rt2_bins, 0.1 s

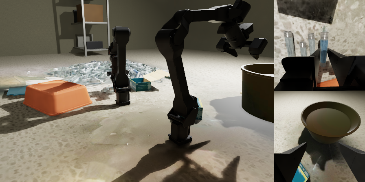R 351 -222 289, 76 1 -65, 2 -100 0, 86. L 62 436 43, 0 0 -100, -2 -100 0, 17. Camera -483 -732 389, 49 82 -28, 86 -51 0

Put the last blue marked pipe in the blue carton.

0 128 128 128 128 128 128 0 149 128 142 127 127 122 227
